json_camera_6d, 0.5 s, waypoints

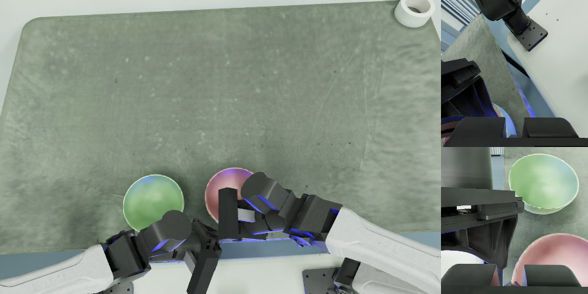R 39 181 760, -66 28 69, -1 -93 37, 3. L 2 197 759, 84 15 52, -32 92 24, 0. Camera 862, -1 -40 -92
{"right": {"position": [0.039, 0.181, 0.760], "rotation": [-0.748, -0.234, -0.621, -0.012, -0.931, 0.365], "gripper": 0.003}, "left": {"position": [0.002, 0.197, 0.759], "rotation": [0.444, 0.362, -0.820, -0.315, 0.919, 0.236], "gripper": 0.000}}

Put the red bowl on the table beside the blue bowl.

{"right": {"position": [0.039, 0.178, 0.761], "rotation": [-0.754, -0.240, -0.612, 0.006, -0.933, 0.359], "gripper": 0.000}, "left": {"position": [0.003, 0.188, 0.761], "rotation": [0.467, 0.344, -0.815, -0.288, 0.930, 0.228], "gripper": 0.000}}
